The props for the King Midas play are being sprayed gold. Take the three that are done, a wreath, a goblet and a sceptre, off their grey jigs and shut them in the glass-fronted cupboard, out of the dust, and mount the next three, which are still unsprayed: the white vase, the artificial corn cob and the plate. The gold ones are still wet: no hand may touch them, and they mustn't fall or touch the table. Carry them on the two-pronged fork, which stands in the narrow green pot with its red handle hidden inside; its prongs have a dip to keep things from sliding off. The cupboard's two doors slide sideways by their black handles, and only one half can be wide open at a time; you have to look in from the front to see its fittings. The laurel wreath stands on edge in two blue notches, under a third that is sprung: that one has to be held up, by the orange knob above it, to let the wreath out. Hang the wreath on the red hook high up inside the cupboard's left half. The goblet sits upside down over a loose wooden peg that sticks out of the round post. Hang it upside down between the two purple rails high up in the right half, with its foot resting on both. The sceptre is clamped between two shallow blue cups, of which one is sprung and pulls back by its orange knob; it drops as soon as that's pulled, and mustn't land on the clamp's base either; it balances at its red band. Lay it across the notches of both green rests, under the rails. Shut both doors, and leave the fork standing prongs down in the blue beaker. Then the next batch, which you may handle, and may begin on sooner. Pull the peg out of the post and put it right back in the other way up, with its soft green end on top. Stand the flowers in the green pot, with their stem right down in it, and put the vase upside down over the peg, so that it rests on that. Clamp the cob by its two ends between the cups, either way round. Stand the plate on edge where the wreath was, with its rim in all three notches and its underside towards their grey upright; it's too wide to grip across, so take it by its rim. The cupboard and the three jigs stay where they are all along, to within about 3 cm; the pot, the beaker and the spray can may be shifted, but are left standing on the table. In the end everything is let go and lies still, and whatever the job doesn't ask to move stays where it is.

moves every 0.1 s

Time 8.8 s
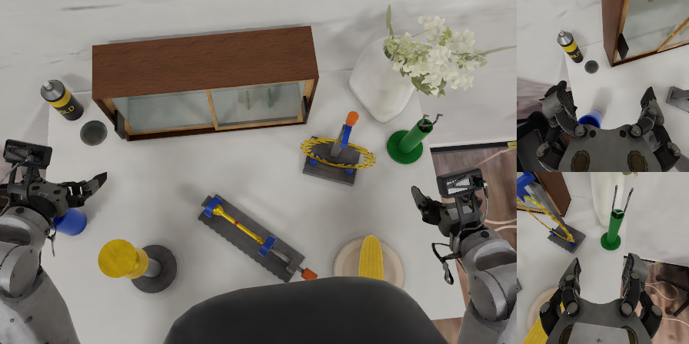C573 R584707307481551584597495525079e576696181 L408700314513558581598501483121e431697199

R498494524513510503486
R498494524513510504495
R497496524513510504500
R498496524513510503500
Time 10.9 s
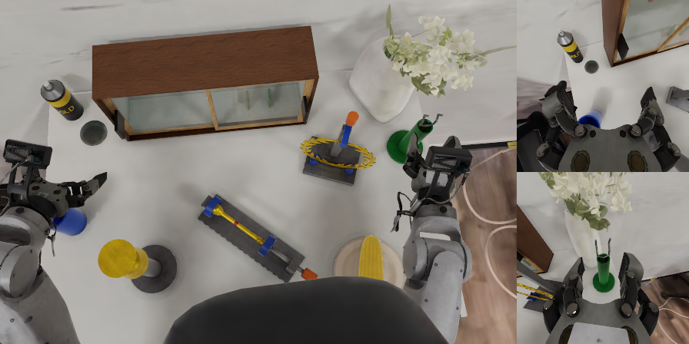C573 R583701330508509599600501492066e559700191 L408700314513558581598501483121e431697199

R506499498500485500500
R512501503499488499500
R509502510499491499500
R503500518500495499500
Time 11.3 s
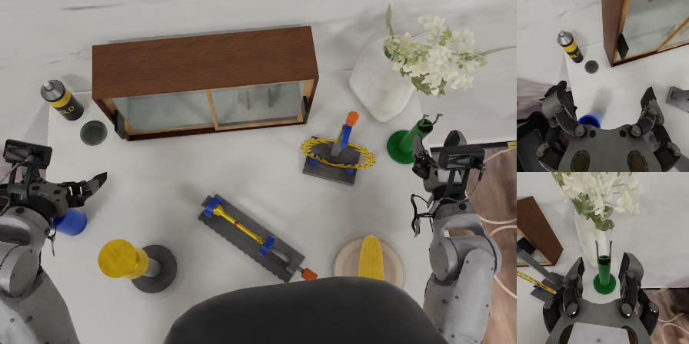C573 R585701333492509599600501508066e568701193 L408700314513558581598501483121e431697199

R502501520
R499501519
R498500512
R499500509
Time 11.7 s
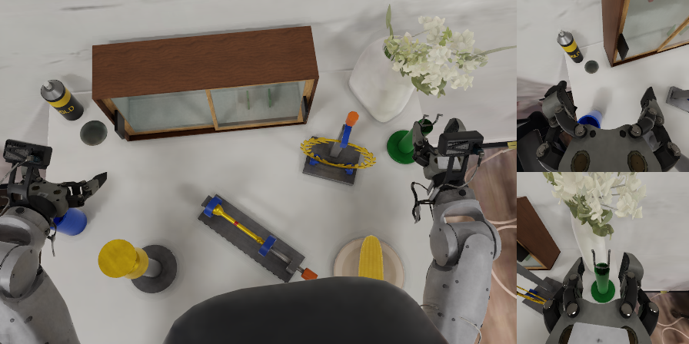C573 R586701339492509599600500508066e569702199 L408700314513558581598501483121e431697199

R499501509
R499501510
R499500508
R499500507
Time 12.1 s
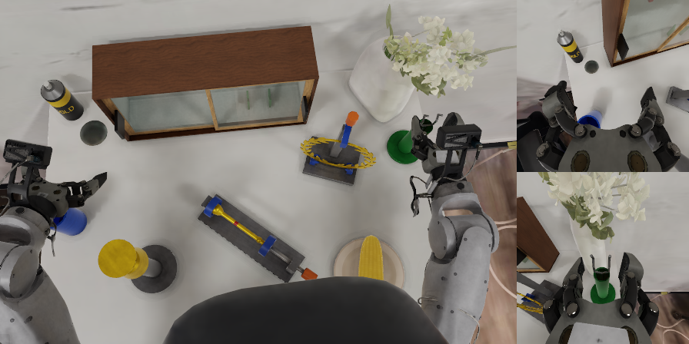C573 R585701342492509599600500508066e570702202 L408700314513558581598501483121e431697199

R499501506
R499501506
R499501506
R499500505
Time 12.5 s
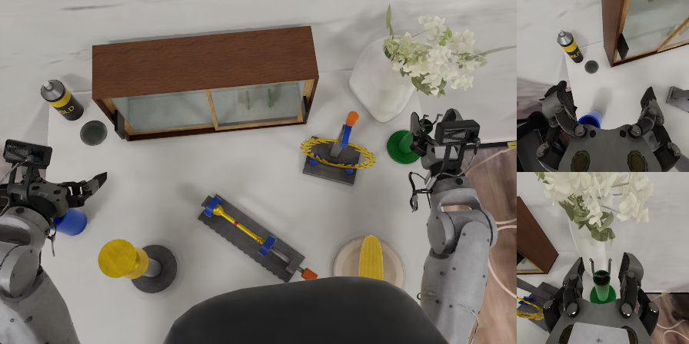C573 R585702344492509599600500508066e570702204 L408700314513558581598501483121e431697199

R499500503500500500460
R500500501500500500460
R500500500500500500460
R500500500500500500465
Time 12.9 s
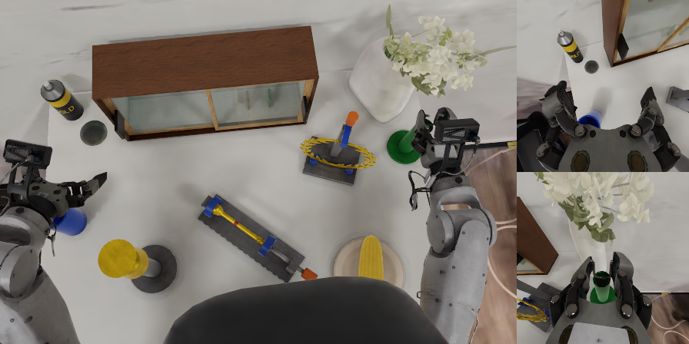C573 R585702344492509599600500508035e570702205 L408700314513558581598501483121e431697199

R500500500500500500466
R500500500500500500466
hold
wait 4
R500487499 L504498502505504504460
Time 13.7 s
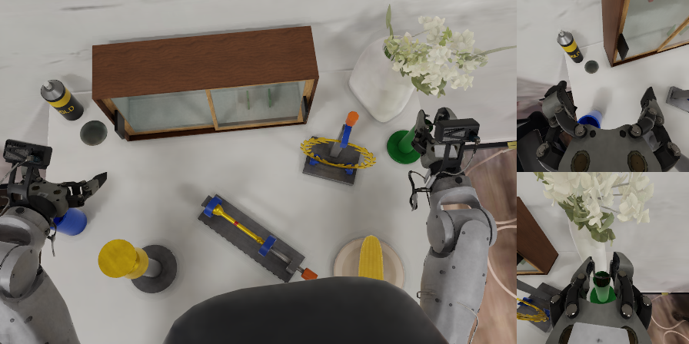C573 R585701344492510599600500508035e570702205 L408700314514556581598503482115e431697198

R500473498 L508497503510508508460
R501461498 L510499502512509510460
R501459499 L510500502512509510460
R501472500 L507501500506506506472e482495481
